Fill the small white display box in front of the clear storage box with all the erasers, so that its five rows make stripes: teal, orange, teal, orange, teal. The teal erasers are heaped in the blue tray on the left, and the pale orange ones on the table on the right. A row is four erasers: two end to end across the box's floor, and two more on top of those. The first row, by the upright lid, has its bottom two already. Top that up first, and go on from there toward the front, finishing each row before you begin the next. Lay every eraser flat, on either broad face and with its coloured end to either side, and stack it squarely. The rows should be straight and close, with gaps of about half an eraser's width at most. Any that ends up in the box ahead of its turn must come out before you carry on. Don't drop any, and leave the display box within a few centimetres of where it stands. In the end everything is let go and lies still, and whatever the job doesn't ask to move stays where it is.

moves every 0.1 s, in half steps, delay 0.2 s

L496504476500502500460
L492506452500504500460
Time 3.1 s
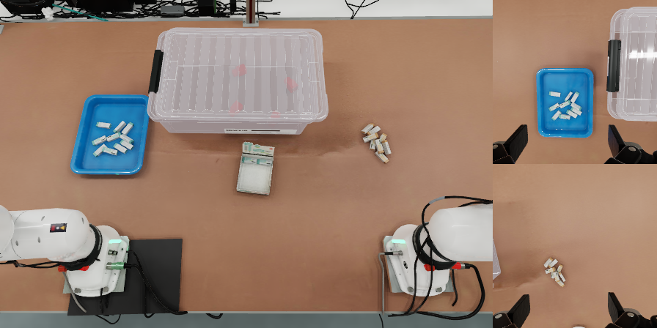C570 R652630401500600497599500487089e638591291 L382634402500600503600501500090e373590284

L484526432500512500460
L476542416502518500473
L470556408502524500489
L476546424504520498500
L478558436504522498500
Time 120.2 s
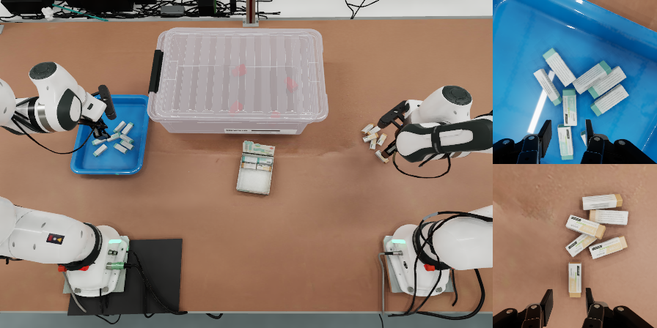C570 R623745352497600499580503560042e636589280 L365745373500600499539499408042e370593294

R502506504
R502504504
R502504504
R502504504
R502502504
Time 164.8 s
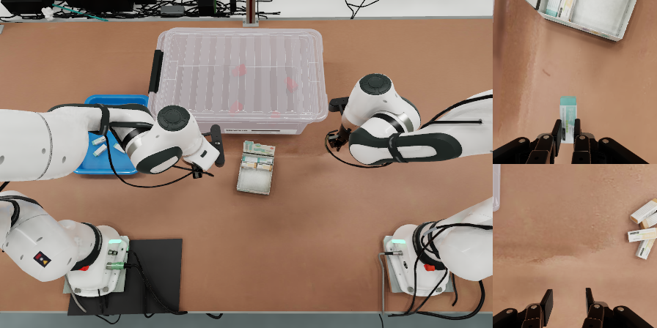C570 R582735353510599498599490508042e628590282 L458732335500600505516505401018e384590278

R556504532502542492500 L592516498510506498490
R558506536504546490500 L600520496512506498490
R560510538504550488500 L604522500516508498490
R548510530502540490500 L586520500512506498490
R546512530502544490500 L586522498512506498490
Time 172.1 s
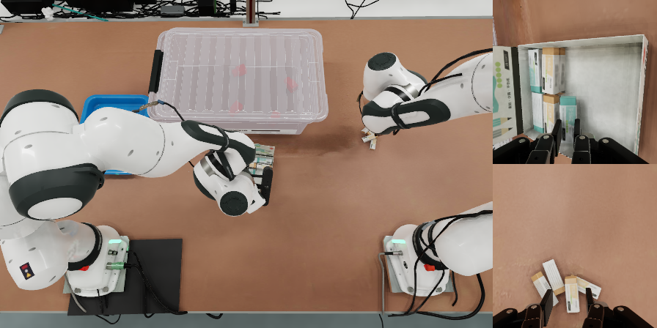C570 R615744374533594491516485403042e623596302 L495753338507585552488553416018e417608295

hold
L500500500500500500495
L498490494500500500490
L498480488500500500491
L498450482496500500500
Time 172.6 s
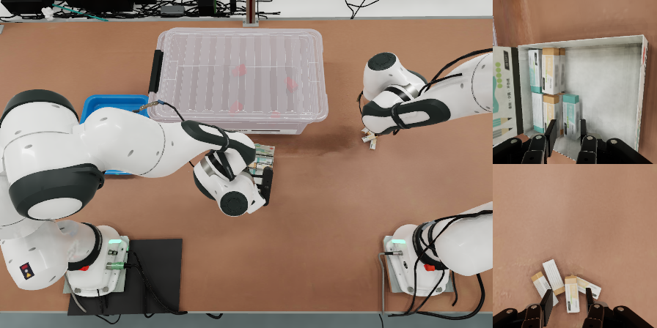C570 R615744374533594491516485403042e623596302 L495753338507585552488553416026e417607295

L498422478492500502500
L488412484478500502500
L474414492466500502500
L450430502456500502500
L436450506450500502500
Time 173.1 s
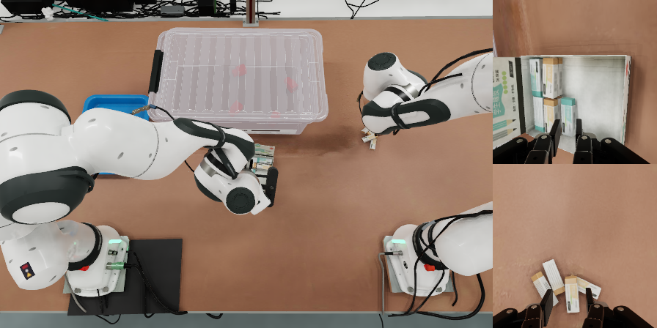C570 R615744374533594491516485403042e623596302 L497747333504589545487545412022e414605294

L428466508448498500500
L428476506450498500500
L418478506458496498520
L404478508466494500520
L416478508480494500518
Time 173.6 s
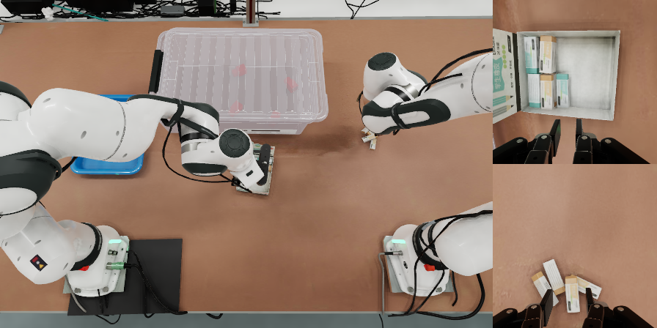C570 R615744374533594491516485403042e623596302 L488741334500599512487512402023e403599295

L410474510492492500505
L404472510500490500500
L392470508504490500500
L406472510506492500500
L400470514508492500500
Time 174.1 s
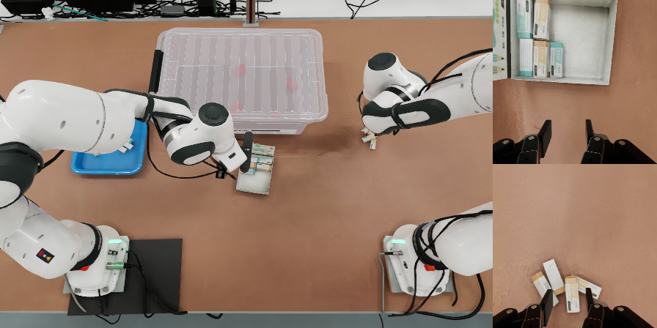C570 R615744374533594491516485403042e623596302 L476740335499600497491497400042e396597294

L398470516508490498500
L390472518508490498500
L406476520508492498500
L402476524510492498500
L400476524510490496500
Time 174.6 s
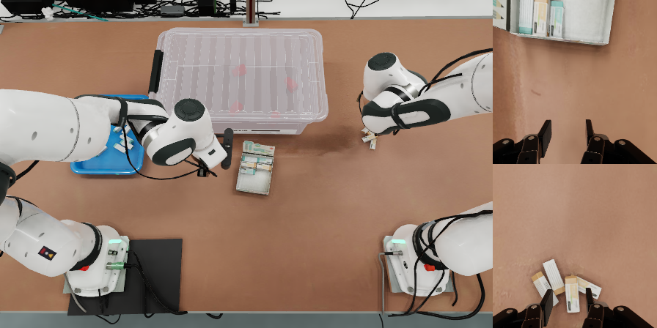C570 R615744374533594491516485403042e623596302 L461737336498600496495496400042e389593286

L390476526510488496500
L408478524510490496500
L404478526510490496500
L402478526510490496500
L394480530510490496500
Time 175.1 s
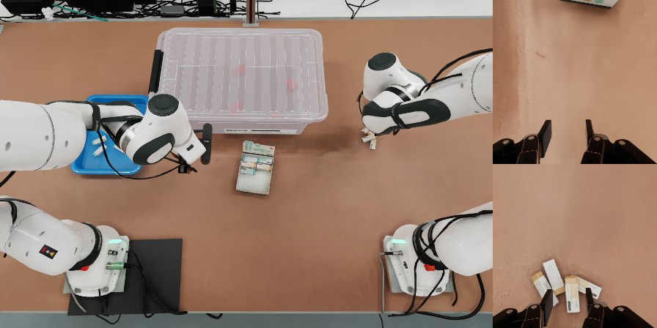C570 R615744374533594491516485403042e623596302 L446736338498600496500496400042e383591279

L410482526510490496500
L408482526510490496500
L406484526510490496500
L396484528508490496500
L412486526508490496500
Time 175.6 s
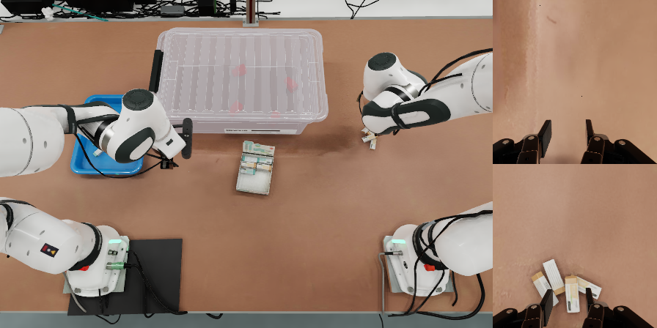C570 R615744374533594491516485403042e623596302 L431735342498600496505496400042e378590273

L410486526508490498500
L408488526510490498500
L398488528510490498500
L410488524510492498500
L406490528510492500500
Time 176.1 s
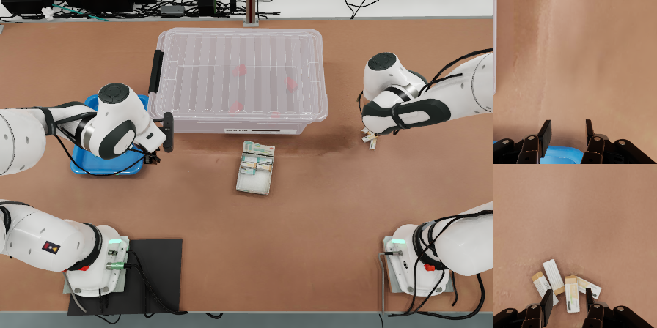C570 R615744374533594491516485403042e623596302 L417734346499600496510496401042e375589270

L404492530510492500500
L394494534510492500500
L410494530510492500500
L408496530510492502500
L406498532510492502500
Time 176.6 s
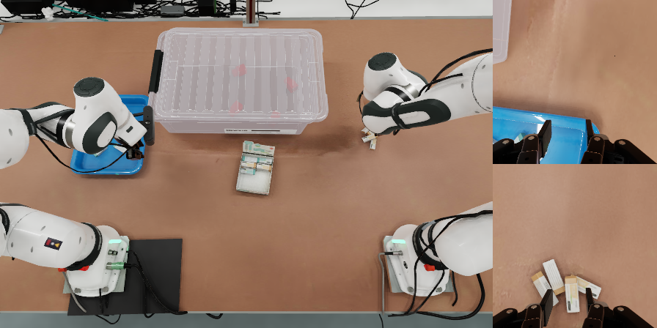C570 R615744374533594491516485403042e623596301 L402735350500600495515495401042e373589269

L398500534510492502500
L414500528510494502500
L412506530508494502500
L410510532508492502500
L410512534508492502500
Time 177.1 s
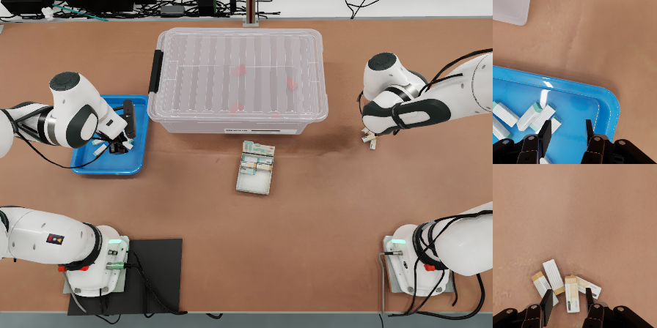C570 R615744374533594491516485403042e623596301 L388735355500600497520497402042e371589270

L400516540506490502500
L398520542506488502500
L418516538504490504500
L420518538504490504500
L422518540504490504500
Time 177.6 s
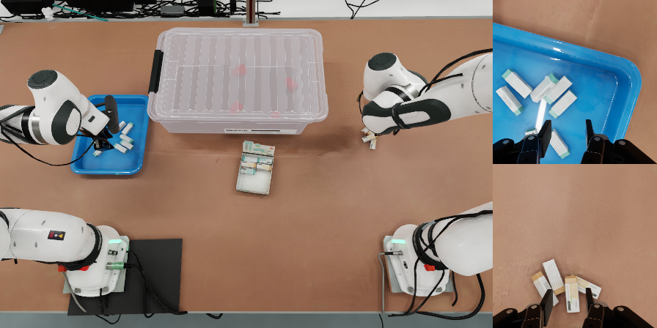C570 R615744374533594491516485403042e623596301 L374736359501600498526498403042e370589273

L420520540504488504500
L418520538504486504500
L422522534504486506500
L430522532504486506500
L446516524504490506500
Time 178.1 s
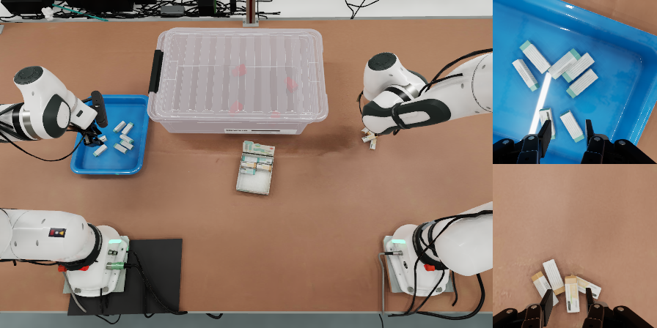C570 R615744374533594491516485403042e623596301 L363739364501600498534498406042e369590280

L452516522504490504500
L456514520504490504500
L460512518504490504500
L462512516504488504500
L464514516504488504500
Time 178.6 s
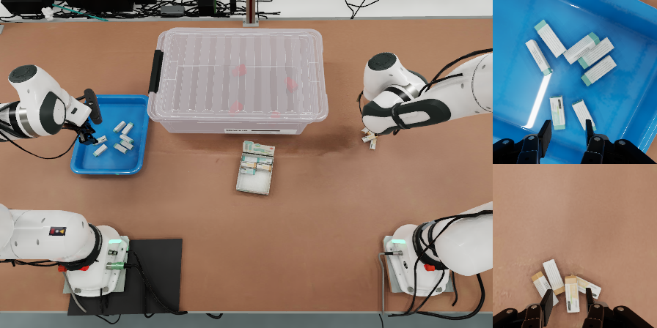C570 R615744374533594491516485403042e623596301 L356742366501600498539497408042e368591286

L466514516504486504500
L470518514504488504500
L474520514504488504500
L476518512504490504500
L478512510506490504500
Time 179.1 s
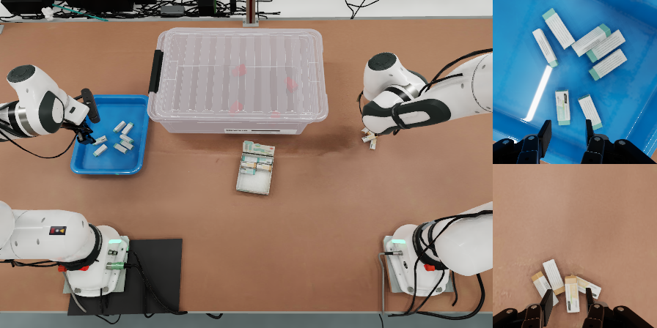C570 R615744374533594491516485403042e623596301 L353744367500600497542497409042e367592290

L480508510506492504500
L482502510506492502500
L482500508506492502500
L482500508506492502500
L484500506504494502500
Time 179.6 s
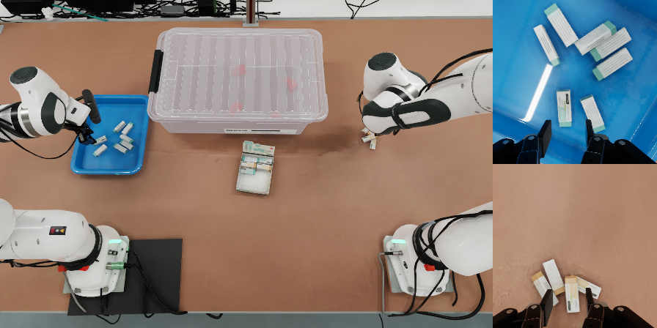C570 R615744374533594491516485403042e623596301 L352745368500600497544498410042e367592292

L490502502
L496502500
hold
hold
hold
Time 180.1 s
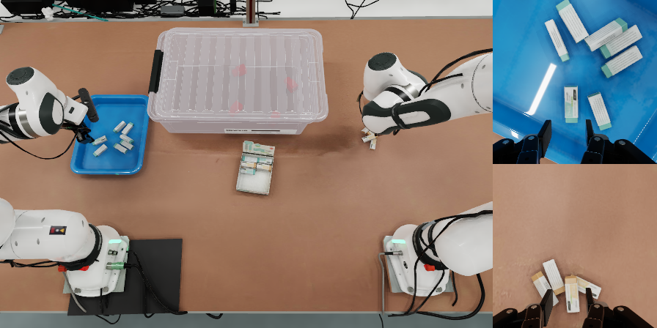C570 R615744374533594491516485403042e623596301 L350745369499600499547500412042e367592292

hold
hold
L502514500502500500488
L502528504502498498488
L502530502502498498489
L504534500
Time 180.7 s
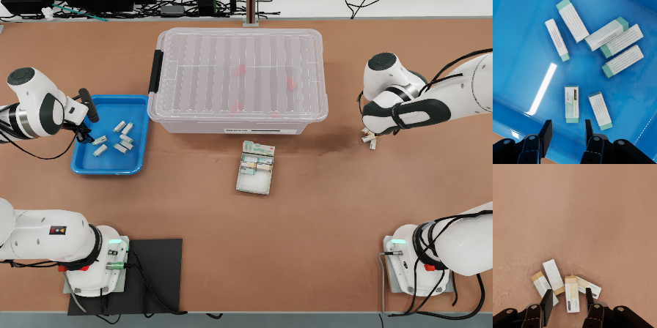C570 R615744374533594491516485403042e623596301 L350746369499600500546500411036e367593293

L504534500
L506524502
L506520502502500494500
L508518504502502494500
L508512504502502494500
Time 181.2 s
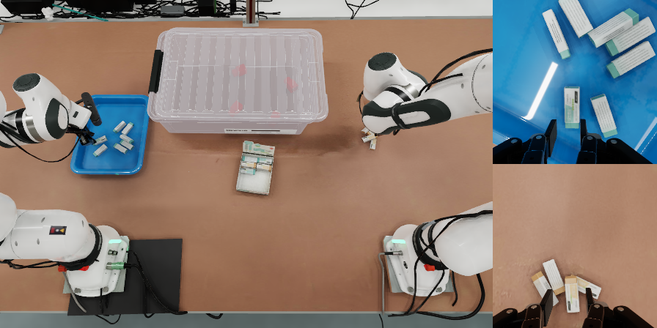C570 R615744374533594491517485403042e623596301 L349751369498600500548501412030e367594298

L506514504
L506514504
L506516500
L506516498498502496500
L506512498
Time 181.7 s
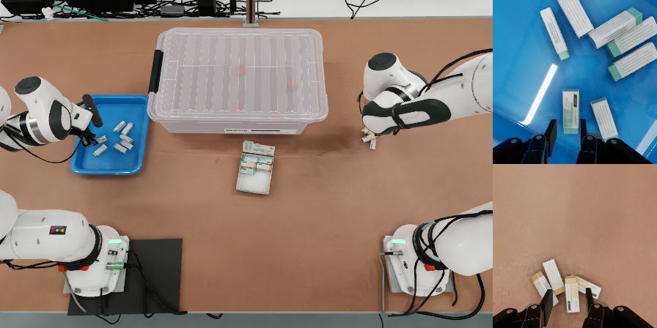C570 R615744374533594491517485403042e623596301 L350754369499600501548501412030e367595301

L506508500
L504504504
L504500506
L504500506
L504500506
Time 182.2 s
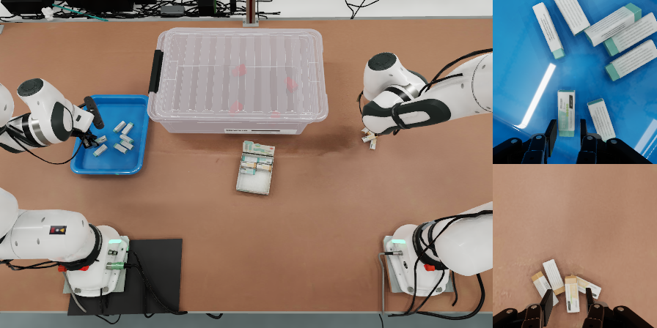C570 R615744374533594491517485403042e623596301 L350756368500600499548500412030e367596303

L504500506
L502500504
hold
hold
hold
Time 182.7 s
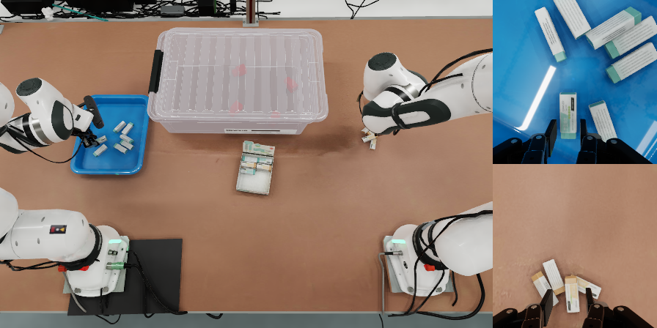C570 R615744374533594491517485403042e623596301 L351756369501600500547500412030e367596303

hold
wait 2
L500500498500500498470
L500500498500500498470
L500500498500500500472
L500500498498500500482
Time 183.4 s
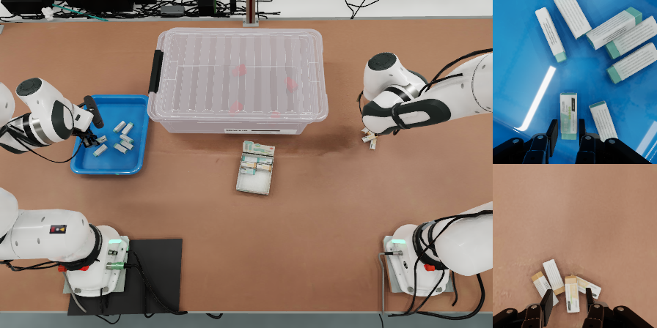C570 R615744374533594491517485403042e623596301 L350756369501600500547500412023e367596303

L502500498498500500482
L502500498498500500482
L502476500
L500452500
L522414492500502502490
L542380482
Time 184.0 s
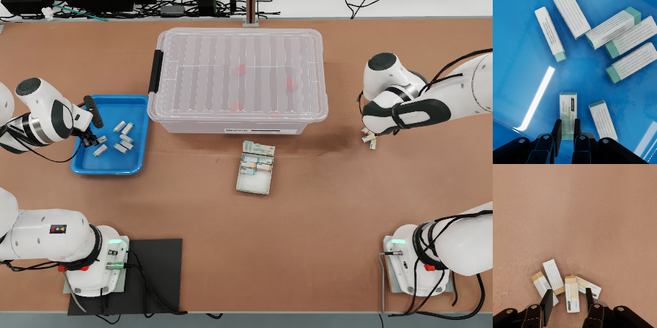C570 R615744374533594491517485403042e623596301 L351756369502600499547498412018e367596302

L566386470504502504490
L584406458506504504490
L596436446506504504490
L578464450
L576476450502504502490
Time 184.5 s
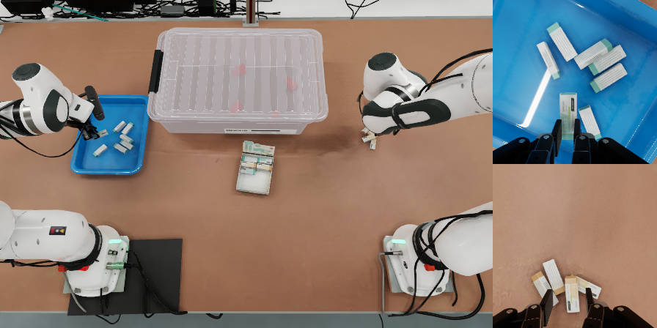C570 R615744374533594491517485403042e623596301 L359742368501600498545498411018e368591288

L574478454502504502490
L582474454502506502490
L568474462
L572472460504504502490
L576470458504504500490
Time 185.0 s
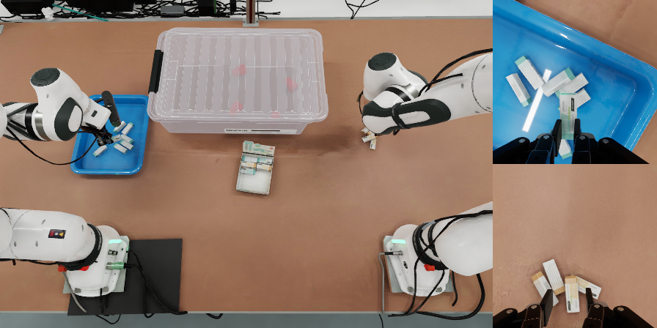C570 R615744374533594491517485403042e623596301 L374739362500600498541498409018e371590279

L584470454
L570472460504502500490
L574472458504502498490
L576474458504502498490
L586474456504502498490
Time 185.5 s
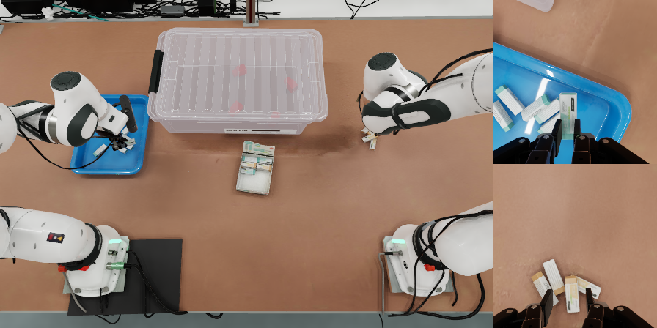C570 R615744374533594491517485403042e623596301 L388737357499600498536499407018e372589274

L570476462
L572476462504502498490
L574478462504502498490
L584478460504502498490
L570478464
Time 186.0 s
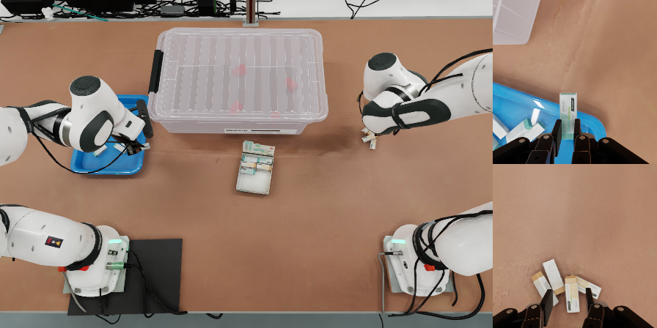C570 R615744374533594491517485403042e623596301 L402735352499600498532499405018e373589270

L572478466504502500490
L576478470502502500490
L588476472502502498490
L574478478
L578484478502502498490
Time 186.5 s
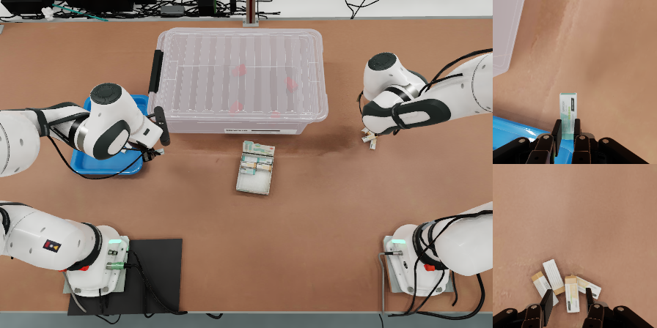C570 R615744374533594491517485403042e623596301 L416733347499600499529499404018e375589268

L580488478500502498490
L592492474500502498490
L578496480
L584502480498502500490
L588504482498502500490
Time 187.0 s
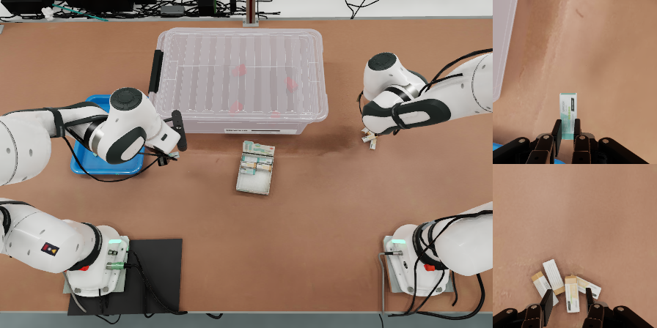C570 R615744374533594491517485403042e623596301 L430731343499600501525501403018e376589268

L598504480498504500490
L580504484
L582506486498502500490
L584508490498504502490
L592508490
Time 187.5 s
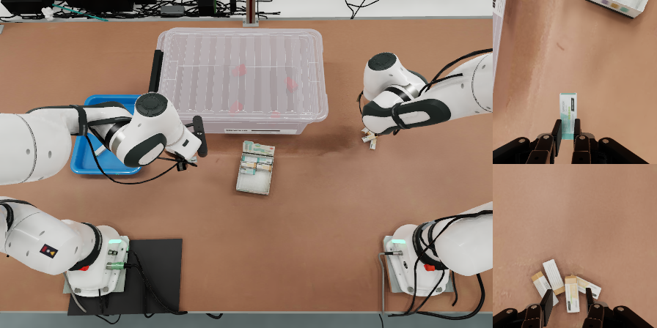C570 R615744374533594491517485403042e623596301 L445731339500600500521500402018e381590273

L578506492500504502490
L582510492
L584510492500504502490
L592512492500504502490
L578510494
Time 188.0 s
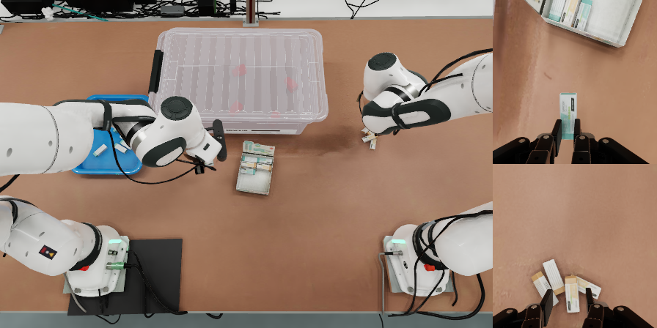C570 R615744374533594491517485403042e623596301 L459732336500600499517499402018e386591280

L582512494500504502490
L586514494502506502490
L588514494502506502490
L596516492502506502490
L600518490500508502490
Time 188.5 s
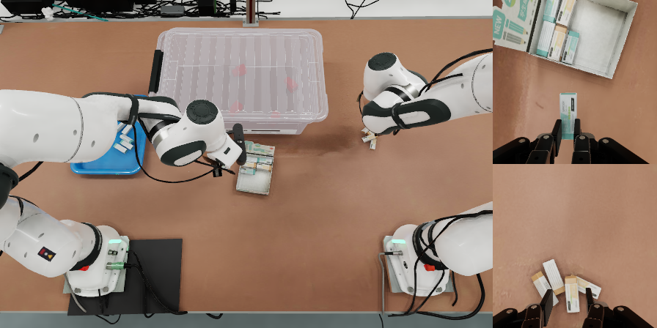C570 R615744374533594491517485403042e623596301 L474733335501600499513499401018e392594288

L578516496
L574518498506506502490
L572518500514506502490
L572518500526508500490
L574518500536510498490
